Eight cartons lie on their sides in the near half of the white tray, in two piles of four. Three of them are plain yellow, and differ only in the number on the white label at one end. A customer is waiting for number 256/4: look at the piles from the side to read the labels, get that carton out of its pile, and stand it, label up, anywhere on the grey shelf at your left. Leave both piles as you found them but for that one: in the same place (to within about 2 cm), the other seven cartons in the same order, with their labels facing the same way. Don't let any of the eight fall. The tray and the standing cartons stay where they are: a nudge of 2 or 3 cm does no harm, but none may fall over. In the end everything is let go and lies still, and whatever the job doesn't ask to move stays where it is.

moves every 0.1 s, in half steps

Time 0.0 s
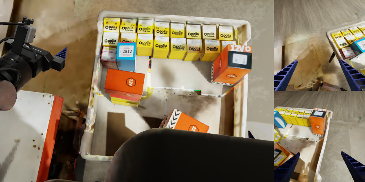C577 R590693269487558580599502515103e606609162 L436696335529560575593503462104e420654218

R490502503500496502500e504502506
R465510509500486504500e520504523
R437520512500476506500e537508543
R420528510500466506500e549508563
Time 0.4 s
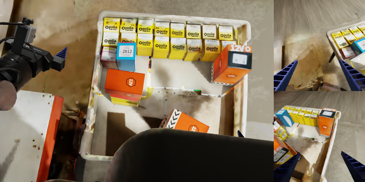C577 R581696271475557578596506527103e611609168 L436696335529560575593503462104e420654218

R418534500498458504500e556502578
R433538487496456500500e556490588
R460540475494456494500e552480589
R492538469493460490500e546466589
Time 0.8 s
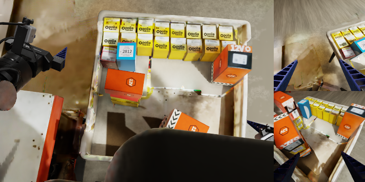C577 R569703268453560565583506555103e621607184 L436696335529560575593503462104e420654218

R522530470493468486500e538458582
R540524475495476484500e527460564
R541516481497482486500e515468545
R531510488497490492500e508480526
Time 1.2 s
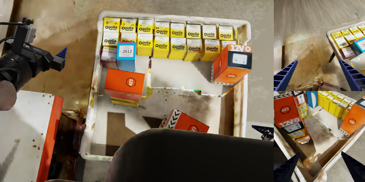C577 R576707263449566555573500568103e626599197 L436696335529560575593503462104e420654218

R514504495e503492510
R504500500
hold
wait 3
R497500510e500504502
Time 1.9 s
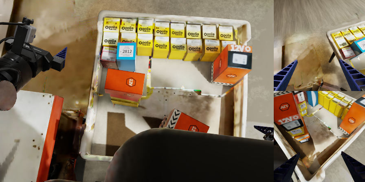C577 R577707263449567554573500568103e627599198 L436696335529560575593503462104e420654218

R493502539502504498500e499516510
R487500575506506496500e497532518
R471492600504506498500e496544530
R452484614502506500500e493550543
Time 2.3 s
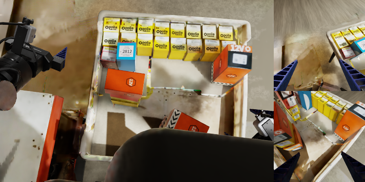C577 R574707279453567557576497565103e626605203 L436696335529560575593503462104e420654218

R430476615e490556553
R409466603498494504500e484554563
R398456585494488504500e483544571
R394452566494484504500e481536574
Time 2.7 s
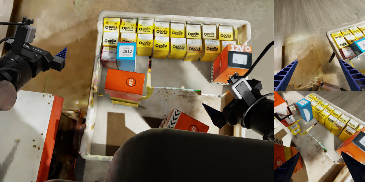C577 R555701298450568553573501568103e623615216 L436696335529560575593503462104e420654218

R399454543494480504500e481526568
R419462524494482502500e484516555
R451474512498488500500e488508535
R478488504e495504512
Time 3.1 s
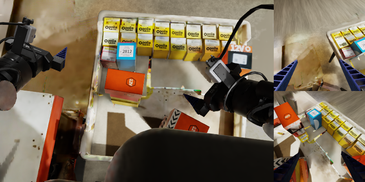C577 R542694303444569546566504575103e620618226 L436696335529560575593503462104e420654218

R494500498
hold
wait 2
R490502505498498500500e495506510
R467508514498490496500e480520533
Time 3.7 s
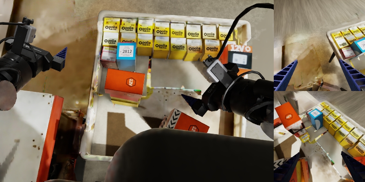C577 R541694303443569544565505576103e620619226 L436696335529560575593503462104e420654218

R432512527495480492500e459534567
R398512529493472488500e435538597
R377504525493462482500e412530616
R368496509492454476500e394514622
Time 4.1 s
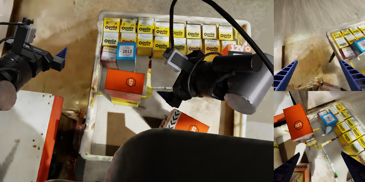C577 R518697307443578526545503589103e604626247 L436696335529560575593503462104e420654218

R373486497494452474500e386498616
R393482488496454474500e390484596
R425484485498462476500e409478571
R457490489501476484500e443482540
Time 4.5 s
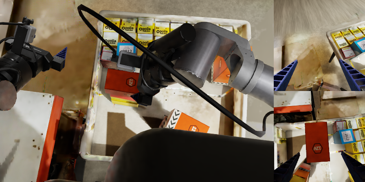C577 R498693304451587508516500599103e585624264 L436696335529560575593503462104e420654218

R486498495501492492500e477492516
hold
hold
hold
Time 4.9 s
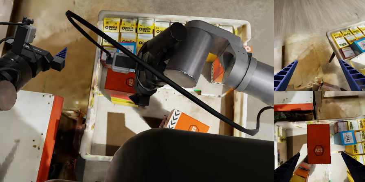C577 R497693304454588507514500599103e581624266 L436696335529560575593503462104e420654218

hold
R484524501e482510501
R454568501e450526502
R450580498e444530500
R480548495e470516498
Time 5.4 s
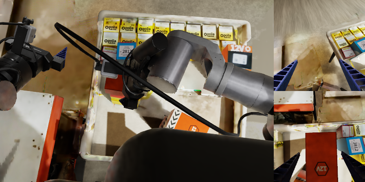C577 R489704304454588507514500599103e574627266 L436696335529560575593503462104e420654218

R500514502
hold
hold
hold
hold
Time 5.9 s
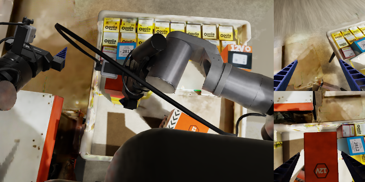C577 R489705304454588507514500599103e574628266 L436696335529560575593503462104e420654218

R500500500500500500460
R500500500500500500460
R500500500500500500460
R500500500500500500460
